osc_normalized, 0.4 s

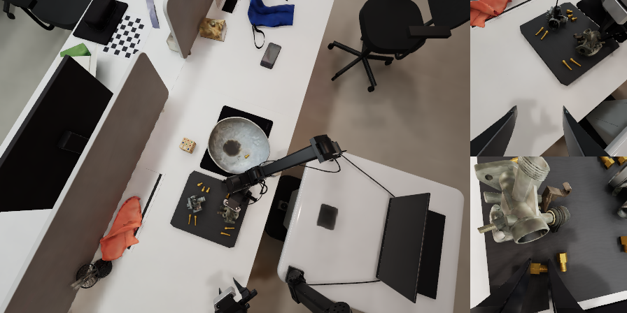R 371 67 33, 15 52 -84, 98 -20 5, 24. L 286 377 168, 54 -39 -74, -58 -81 0, 60. Camera 378 61 967, 6 -19 -98, -94 -34 1

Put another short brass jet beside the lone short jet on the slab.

[-0.004, 0.002, -0.004, -0.004, -0.001, 0.008, 0.12, 0.000, 0.000, 0.000, 0.000, 0.000, 0.000, -0.37]
